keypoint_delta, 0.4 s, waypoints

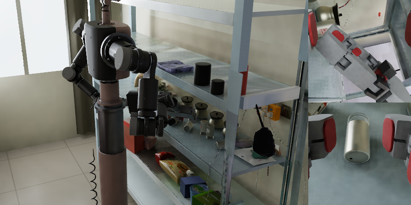R 192 792 1884, 29 56 78, 93 2 -36, 59. L 96 725 1949, 95 -6 -31, -13 -97 -20, 106. Base. Camera 869, 0 34 94, 100 0 0

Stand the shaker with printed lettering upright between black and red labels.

R494486487456496518543498485 L505502497502511494500499506 B500500500
